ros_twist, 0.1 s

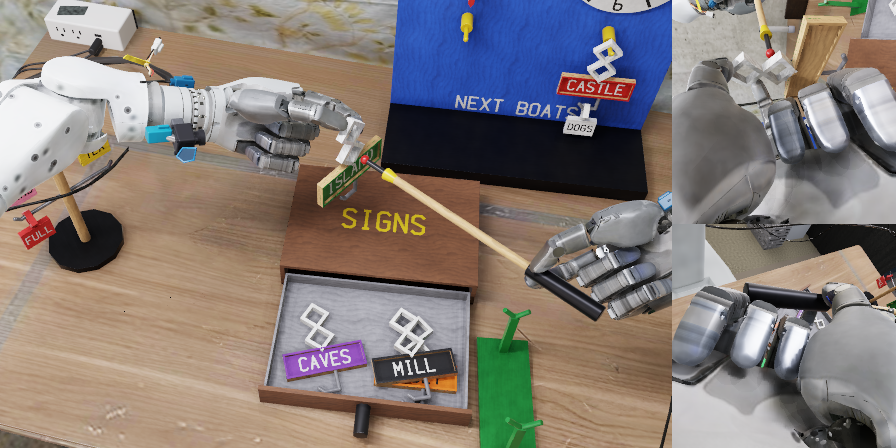R 484 -122 254, -48 87 -9, 1 11 99, 12, tips -39 -149 230, -39 -171 232, -15 -140 134, 6 -140 130, 26 -146 123. L 610 88 283, -38 -91 13, 60 -35 -71, 23, tips -40 154 224, -41 189 225, -16 156 126, 5 157 121, 24 162 112. Camera 36 -18 883, 59 12 -80, 20 -98 0

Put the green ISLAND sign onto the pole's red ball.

right_twist: {linear: {x: 0.000, y: 0.000, z: 0.000}, angular: {x: 0.00, y: 0.00, z: 0.00}}
right_gripper: {position: 0.000}
right_thumb: {thumb_x: 0.000, thumb_y: 0.000, thumb_z: 0.000}
right_index: {index_x: 0.000, index_y: 0.000, index_z: 0.000}
right_middle: {middle_x: 0.000, middle_y: 0.000, middle_z: 0.000}
right_ring: {ring_x: 0.000, ring_y: 0.000, ring_z: 0.000}
right_little: {little_x: 0.000, little_y: 0.000, little_z: 0.000}
left_twist: {linear: {x: -0.020, y: -0.034, z: 0.013}, angular: {x: 0.00, y: 0.00, z: 0.00}}
left_gripper: {position: 0.011}
left_thumb: {thumb_x: 0.000, thumb_y: 0.000, thumb_z: 0.000}
left_index: {index_x: 0.000, index_y: 0.000, index_z: 0.000}
left_middle: {middle_x: 0.000, middle_y: 0.000, middle_z: 0.000}
left_ring: {ring_x: 0.000, ring_y: 0.000, ring_z: 0.000}
left_little: {little_x: 0.000, little_y: 0.000, little_z: 0.000}
